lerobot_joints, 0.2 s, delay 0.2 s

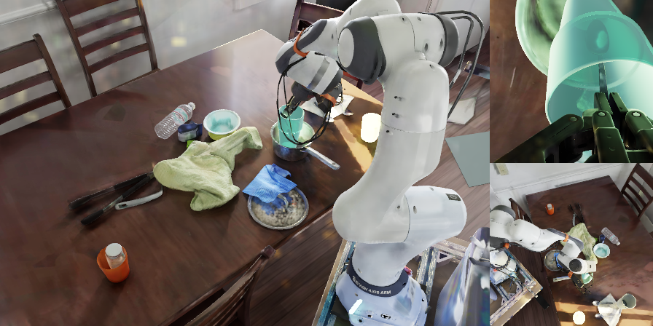R joints -62 22 10 -122 35 152 -82, 408 -467 150, 38 2 -93, 0 100 3, 9. Camera 63 586 1060, 29 -63 -72, -90 -43 1
{"j1.pos": -61.8, "j2.pos": 21.8, "j3.pos": 9.8, "j4.pos": -122.1, "j5.pos": 35.5, "j6.pos": 151.8, "j7.pos": -82.1, "grip.pos": 10}

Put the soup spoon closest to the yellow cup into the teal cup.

{"j1.pos": -62.2, "j2.pos": 22.5, "j3.pos": 10.6, "j4.pos": -123.2, "j5.pos": 37.1, "j6.pos": 154.6, "j7.pos": -84.4, "grip.pos": 0}
